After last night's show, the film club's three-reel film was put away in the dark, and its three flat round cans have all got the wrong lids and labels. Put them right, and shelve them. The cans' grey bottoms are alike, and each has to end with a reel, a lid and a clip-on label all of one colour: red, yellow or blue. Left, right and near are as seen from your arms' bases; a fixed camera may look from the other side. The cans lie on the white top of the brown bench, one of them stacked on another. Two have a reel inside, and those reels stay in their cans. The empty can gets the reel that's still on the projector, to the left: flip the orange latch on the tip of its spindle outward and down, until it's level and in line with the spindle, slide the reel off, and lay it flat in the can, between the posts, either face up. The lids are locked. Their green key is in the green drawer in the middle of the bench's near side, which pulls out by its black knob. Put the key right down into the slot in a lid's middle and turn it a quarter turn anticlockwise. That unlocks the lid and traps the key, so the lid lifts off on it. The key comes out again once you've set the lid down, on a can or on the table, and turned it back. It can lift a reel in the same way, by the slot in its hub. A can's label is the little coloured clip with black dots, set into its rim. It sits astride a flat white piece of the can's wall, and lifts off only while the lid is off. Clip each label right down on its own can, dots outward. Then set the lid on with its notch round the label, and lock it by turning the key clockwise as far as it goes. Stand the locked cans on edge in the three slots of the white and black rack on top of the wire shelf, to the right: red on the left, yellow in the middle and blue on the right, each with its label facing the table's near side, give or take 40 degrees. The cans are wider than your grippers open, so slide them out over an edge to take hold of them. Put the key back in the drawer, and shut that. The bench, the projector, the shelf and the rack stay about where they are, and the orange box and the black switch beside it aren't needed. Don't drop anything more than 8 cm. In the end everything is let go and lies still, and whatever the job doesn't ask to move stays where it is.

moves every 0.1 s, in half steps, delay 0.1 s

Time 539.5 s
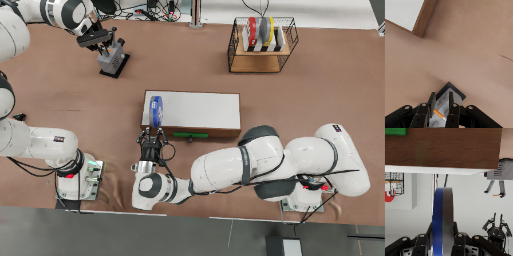C566 R461727358506499600400500506033e556662296 L402707436500600500408500461026e371610322

R497490486508504633490
R497488486506504600490
R498488484505504604490e503494495
R500488486506504614490e503492495
R500488486504502592490
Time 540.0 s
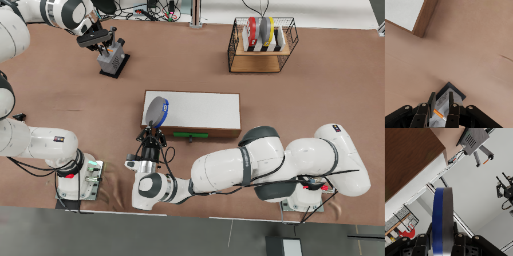C566 R461727358506499600428431504033e556662295 L402707436500600500408500461026e371610322

R502488487505502602490
R502490487504502570490
R500488486502502544490
R500488486499502519490
R500488486500502507490
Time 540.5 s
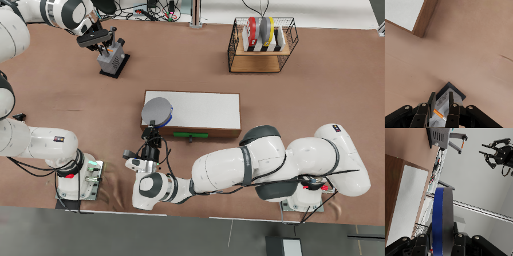C566 R461727358507500600470405502033e556661295 L402707436500600500408500461026e371610322

R500490486
R500490486
R500490486
R502492489
R504494493
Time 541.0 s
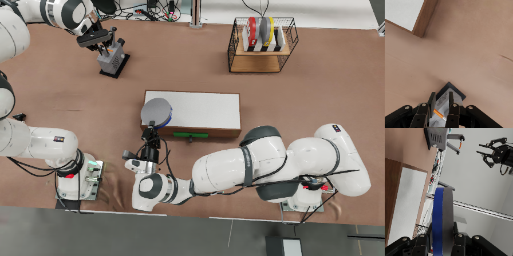C566 R460726357506500600472404502033e556660295 L402707436500600500408500461026e371610322

R504496498
R503498502
hold
hold
hold
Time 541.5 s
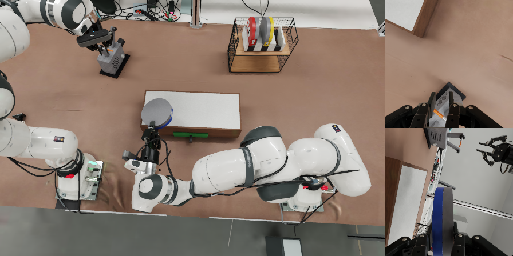C566 R461726356507500600473404502033e557660295 L402707436500600500408500461026e371610322

hold
R497502498
R497502498
R511496519496504499490
R527488539489510502490
R543480562485514504490
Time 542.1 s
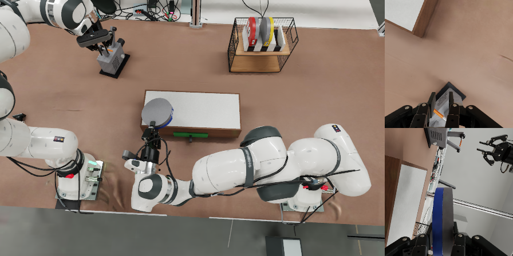C566 R462725357509501600472404503033e557660295 L402707436500600500408500461026e371610322

R553472576481518504490
R560466583478518504490
R549474564481512504490
R551478558481510504490
R553482557481510504490
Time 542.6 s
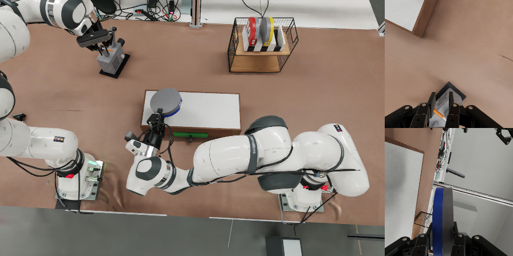C566 R470720369522509597476404514033e559654301 L402707436500600500408500461026e371610322

R560482561479512506490
R548486551482508505490
R551484558482508505490
R555482558481510507490
R562480565479514506490
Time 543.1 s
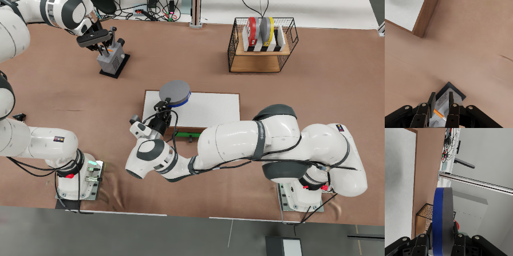C566 R479716380532517593481405524033e562648307 L402707436500600500408500461026e371610322

R549482552482510505490
R551480553484510506490
R554480555483512508490
R563480561483514508490
R551484550486510507490
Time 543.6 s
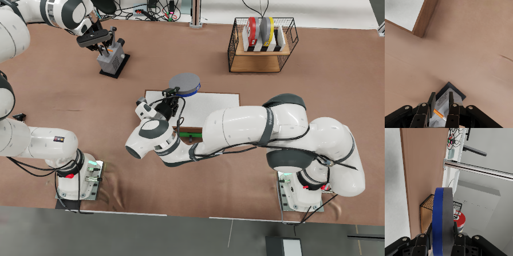C566 R488712390543526587487407534033e566643312 L402707436500600500408500461026e371610322

R554480553486510507490
R558480550484512509490
R564478555483514511490
R554480545486510510490
R557478548486512510490
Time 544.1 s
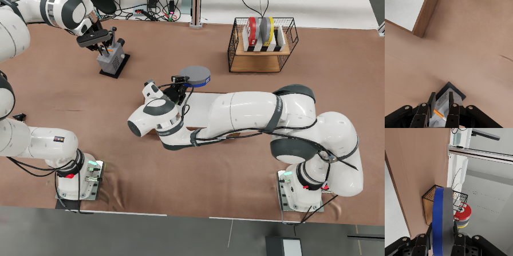C566 R498708401552533579494409542033e569639317 L402707436500600500408500461026e371610322

R563478546485512512490
R571476549485516512490
R557480540486510510490
R563480539488512511490
R567480540487514513490
